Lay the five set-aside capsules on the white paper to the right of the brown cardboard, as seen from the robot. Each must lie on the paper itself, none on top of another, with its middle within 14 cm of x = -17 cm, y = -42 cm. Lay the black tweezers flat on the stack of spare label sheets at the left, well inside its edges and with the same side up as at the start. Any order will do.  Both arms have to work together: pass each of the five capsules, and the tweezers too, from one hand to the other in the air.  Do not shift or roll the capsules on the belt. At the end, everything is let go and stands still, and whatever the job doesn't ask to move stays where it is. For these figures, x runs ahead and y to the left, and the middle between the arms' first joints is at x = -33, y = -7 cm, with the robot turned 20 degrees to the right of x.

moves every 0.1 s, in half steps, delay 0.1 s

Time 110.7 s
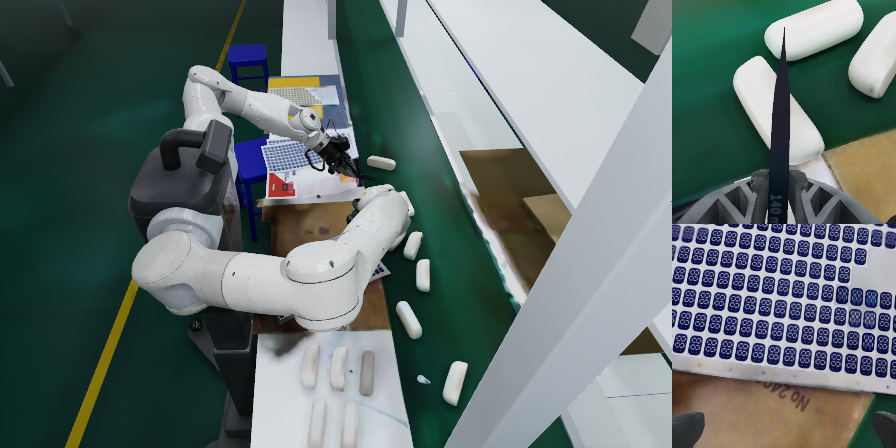C546 R517718424482595525581500559082e497628342 L512732551570571495486506401008e401651531

L314516720495446493493e410528456
L311526664493454493493e424532454
L332532612493464493493e441530458
L369532569496472496493e460524468
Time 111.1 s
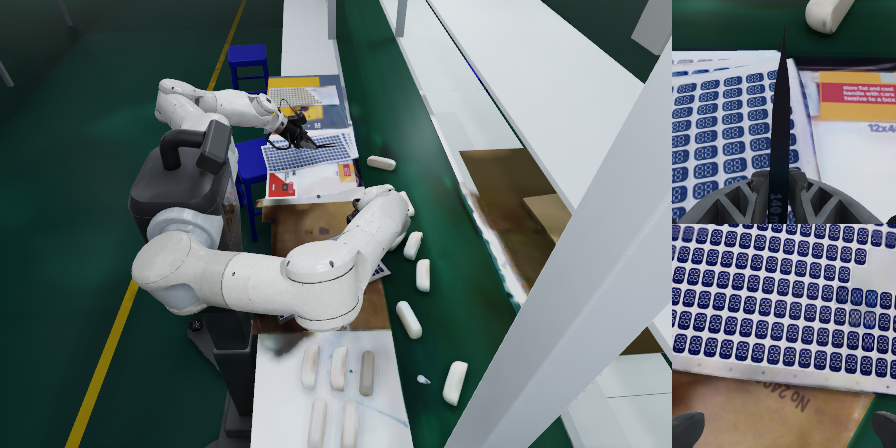C546 R517718424482595525581500559082e497628342 L474737587572567516520501402008e385655523

L421520535498484498493e478516480
L473506511e491506493
hold
hold
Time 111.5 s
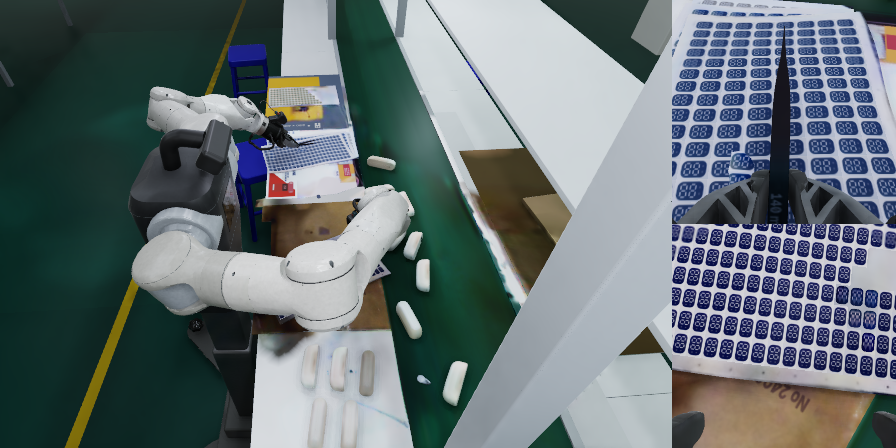C546 R517718424482595525581500559082e497628342 L464739591571567520527500404008e381658519

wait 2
L502512498
L500524498
L498530500
L498530502
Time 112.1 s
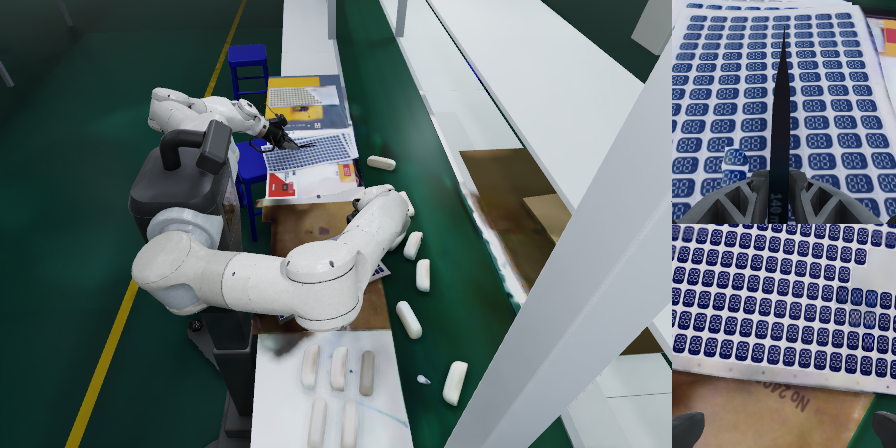C546 R517718424482595525581500559082e497628342 L464743591572567520526500404008e382659520

L500526502
L500520502
L500516500
L498510500500500500519
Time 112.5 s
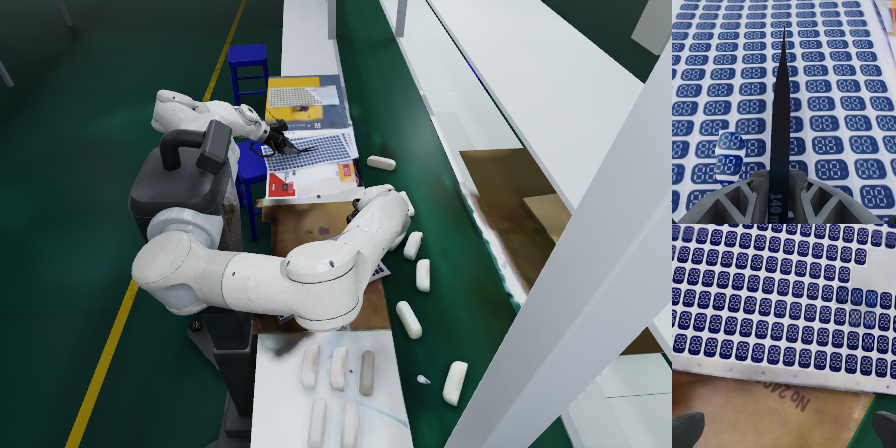C546 R517718424482595525581500559082e497628342 L465747591572567520526500404008e383661521

L498504502500500500519
L500500502500500500514
hold
hold
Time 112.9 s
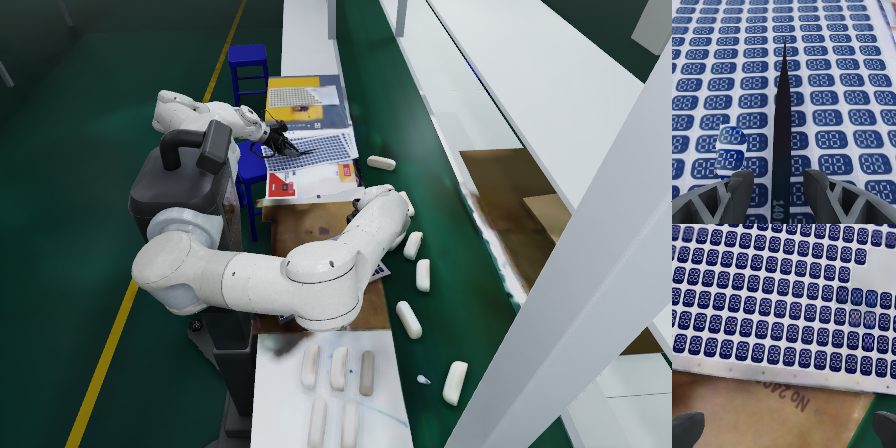C546 R517718424482595525581500559082e497628342 L464748591572567520527500404025e383661521

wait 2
L498488498
L494476497
L492472497
L492472497
